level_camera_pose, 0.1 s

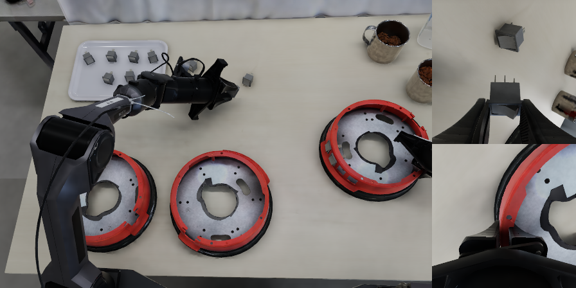R 394 797 258, 1 100 -3, -74 3 67, 9. L -20 780 464, 71 63 32, 48 -76 43, 26. Camera 853, -6 92 39, 100 7 0
R599699314501600497426503567009 L495695366571563532548424543026

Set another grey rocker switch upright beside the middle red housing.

R598700315500600497427502569000 L502697358577560520545426550019
